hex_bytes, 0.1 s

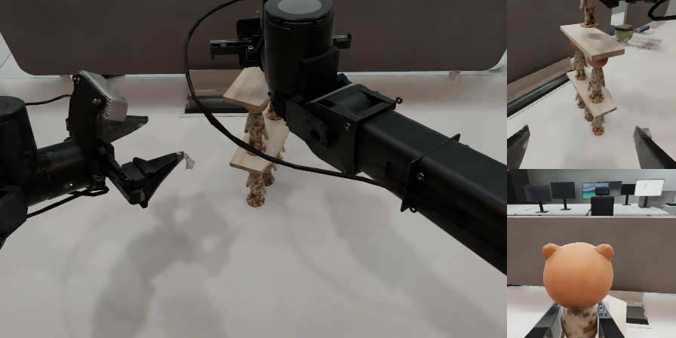R 25 262 500, -11 7 99, 99 1 11, 30. L -129 363 370, 73 25 64, 66 1 -75, 86. Camera 603, 0 75 66, 100 0 0

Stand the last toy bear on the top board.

7CF7FE807800800800FFF800800800800800800014
